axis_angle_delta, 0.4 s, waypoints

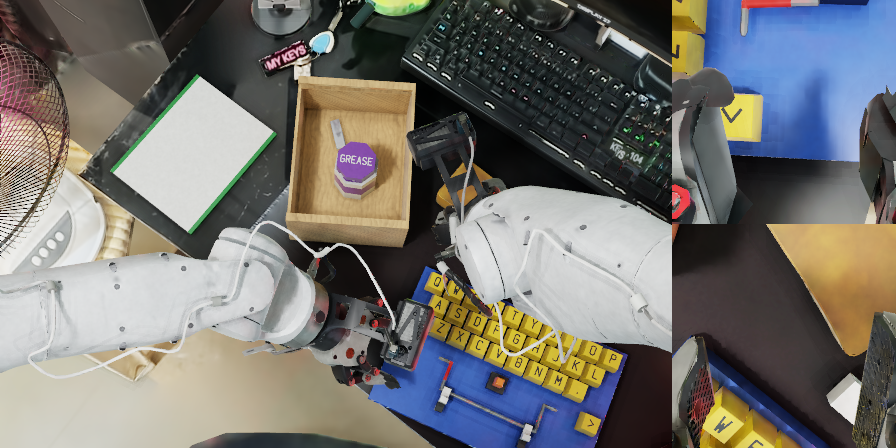R 481 -104 124, 40 12 -91, 50 -86 11, 54. L 299 -49 80, -11 -73 -67, -99 17 -2, 42. Camera 186 4 1079, 25 4 -97, 17 -98 0

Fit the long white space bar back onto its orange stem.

right position: -1.4 -5.2 -0.1; rotation: -0.36 0.42 0.83 11.1; gripper: 4.8
left position: -2.0 -6.4 0.1; rotation: 0.94 -0.17 -0.30 6.8; gripper: 3.2
